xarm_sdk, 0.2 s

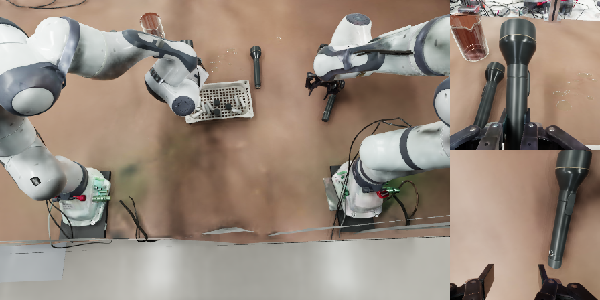R 319 -392 110, -14 5 -99, -32 -95 0, 56. L 430 116 123, 77 4 -64, 6 -100 2, 21. Camera -232 -19 1112, 31 0 -95, -3 -100 -1
right.set_servo_cartesian([318.8, -391.5, 110.2, 179.9, 8.4, -18.8])
right.set_gripper_position(547)
left.set_servo_cartesian([430.2, 116.4, 122.6, 178.5, -50.4, 4.8])
left.set_gripper_position(208)

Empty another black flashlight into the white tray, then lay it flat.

right.set_servo_cartesian([305.6, -439.7, 109.1, 180.0, 10.3, -20.9])
right.set_gripper_position(544)
left.set_servo_cartesian([425.3, 177.3, 114.4, 180.1, -39.7, 2.2])
left.set_gripper_position(4)
